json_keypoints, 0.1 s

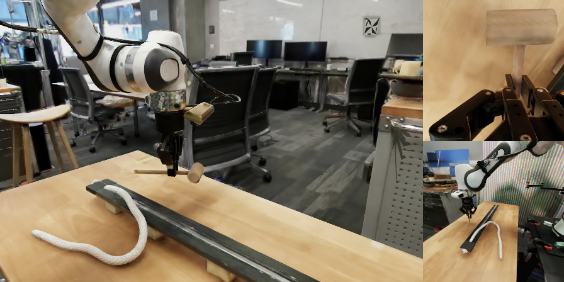R 694 99 113, 1 0 -100, -88 -48 0, 11. Camera 222 -454 430, 71 63 -31, 66 -75 -1
{"arm": {"points": [693.0, 99.5, 233.2, 707.3, 106.4, 113.2, 680.1, 91.6, 113.1]}}

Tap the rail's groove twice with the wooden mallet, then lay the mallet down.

{"arm": {"points": [693.2, 98.7, 236.2, 702.2, 103.6, 116.2, 684.7, 93.8, 116.2]}}
